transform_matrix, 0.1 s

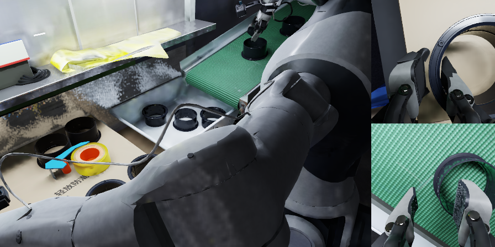R 377 -406 381, 33 6 -94, 56 -82 15, 43. L 356 626 210, 62 -19 -76, -21 -97 7, 12. Camera -95 656 746, 50 -63 -59, -78 -62 0
right matrix: 0.760 0.557 0.334 0.377 0.574 -0.817 0.056 -0.406 0.305 0.149 -0.941 0.381; gripper: 0.043
left matrix: 0.757 -0.211 0.619 0.356 -0.117 -0.975 -0.189 0.626 0.643 0.071 -0.762 0.210; gripper: 0.012

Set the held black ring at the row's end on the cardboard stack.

right matrix: 0.776 0.534 0.336 0.376 0.552 -0.833 0.049 -0.417 0.306 0.148 -0.941 0.379; gripper: 0.044
left matrix: 0.757 -0.211 0.618 0.354 -0.118 -0.975 -0.189 0.626 0.642 0.070 -0.763 0.201; gripper: 0.000
